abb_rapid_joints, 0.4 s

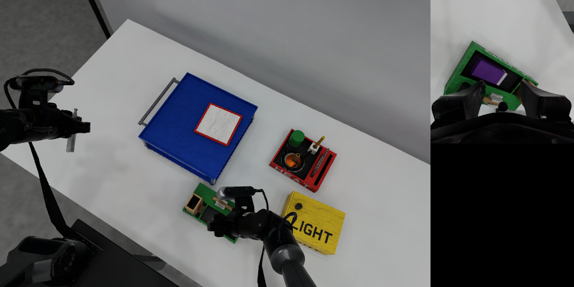R joints 35 123 -69 41 35 -29, 265 29 70, -5 41 -91, -58 72 36, 52. L joints 22 62 -53 -1 53 1, 250 410 300, 49 18 -86, -39 92 -3, 7. Camera 167 1 835, 34 20 -92, 52 -86 0
T_ROB_R: MoveAbsJ [34.9,123.2,-68.8,40.7,34.8,-28.7], vmax, fine, tool0;
T_ROB_R: g_MoveTo 52.1;
T_ROB_L: MoveAbsJ [22.4,62.3,-52.7,-1.1,53.4,0.8], vmax, fine, tool0;
T_ROB_L: g_MoveTo 7.3;

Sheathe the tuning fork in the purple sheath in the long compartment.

T_ROB_R: MoveAbsJ [36.2,122.2,-69.8,33.2,35.1,-41.2], vmax, fine, tool0;
T_ROB_R: g_MoveTo 51.3;
T_ROB_L: g_MoveTo 0.0;
